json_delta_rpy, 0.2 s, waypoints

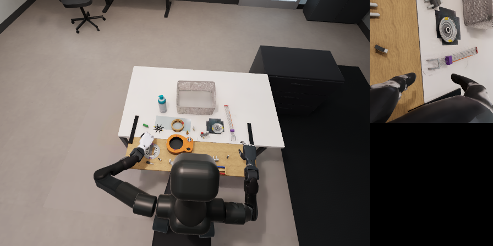R 428 -323 176, 62 32 -72, 77 -6 63, 46, tips -17 88 169, -16 155 178, -33 104 137, -39 104 115, -53 104 115. L 466 332 73, 28 19 -94, 76 -64 9, 48, tips 42 101 150, 42 172 146, 50 116 106, 63 116 91, 86 113 82. Camera -88 29 1286, 52 3 -86, 8 -100 2

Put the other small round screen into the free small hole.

{"right": {"position": {"x": 0.2, "y": -0.1, "z": 0.0}, "rotation": {"roll": 0.1, "pitch": 0.3, "yaw": 0.0}, "grip": 0.75, "thumb": {"thumb_x": 0.1, "thumb_y": 1.0, "thumb_z": -0.2}, "index": {"index_x": 0.0, "index_y": -1.4, "index_z": 0.0}}, "left": {"position": {"x": 17.0, "y": -1.6, "z": -4.6}, "rotation": {"roll": -5.8, "pitch": 6.8, "yaw": 14.3}, "grip": 0.90, "thumb": {"thumb_x": 0.0, "thumb_y": 0.2, "thumb_z": 0.0}, "index": {"index_x": 0.0, "index_y": -0.2, "index_z": 0.0}}}
